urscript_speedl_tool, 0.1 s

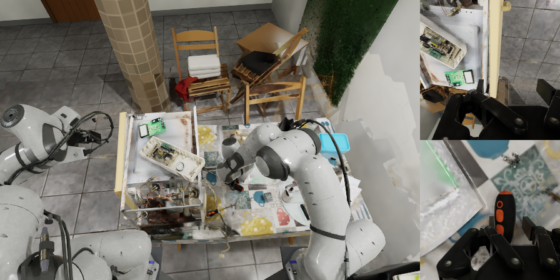R 123 1290 568, 13 97 -23, -56 -12 -82, 52. L -481 794 524, 9 93 35, -98 15 -14, 89. Camera 1319, -1 83 56, 100 1 0

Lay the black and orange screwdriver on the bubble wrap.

speedl(in_tool([0.001, -0.003, 0.002, 0.01, 0.03, 0.00]), a=5) # right
rq_move(224) # right
speedl(in_tool([0.000, 0.000, 0.000, 0.00, 0.00, 0.00]), a=5) # left
rq_move(0) # left
